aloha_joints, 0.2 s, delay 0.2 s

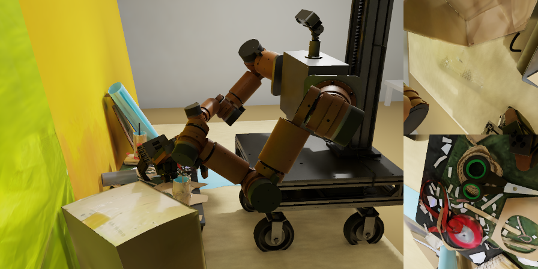R joints 141 -92 41 51 147 43 56, 588 -160 19, -9 -21 -97, -97 25 4, 59, tips -95 -71 151, -109 -130 148, -86 -152 151, -38 -90 42, -19 -109 35. L joints -116 -79 -112 97 -50 -93 -139, 447 224 184, -51 31 -80, 76 -27 -59, 151, tips -95 46 167, -181 205 114, -158 229 110, -37 91 42, -19 109 34. Camera 561 1713 911, -10 -93 -34, -99 10 0
[-2.017, -1.381, -1.958, 1.701, -0.880, -1.631, -2.432, 1.00, -0.095, 0.046, 0.167, -0.181, 0.205, 0.114, -0.158, 0.229, 0.110, -0.037, 0.091, 0.042, -0.019, 0.109, 0.034, 2.459, -1.602, 0.709, 0.895, 2.569, 0.756, 0.978, 0.40, -0.095, -0.071, 0.151, -0.109, -0.130, 0.148, -0.086, -0.152, 0.151, -0.038, -0.090, 0.042, -0.019, -0.109, 0.035]

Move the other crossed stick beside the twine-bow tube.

[-2.017, -1.381, -1.958, 1.701, -0.880, -1.631, -2.432, 0.99, -0.094, 0.047, 0.167, -0.181, 0.205, 0.114, -0.158, 0.229, 0.109, -0.037, 0.091, 0.042, -0.019, 0.110, 0.034, 2.463, -1.598, 0.710, 0.886, 2.572, 0.747, 0.979, 0.39, -0.094, -0.072, 0.150, -0.109, -0.130, 0.148, -0.087, -0.152, 0.151, -0.037, -0.090, 0.042, -0.019, -0.109, 0.035]
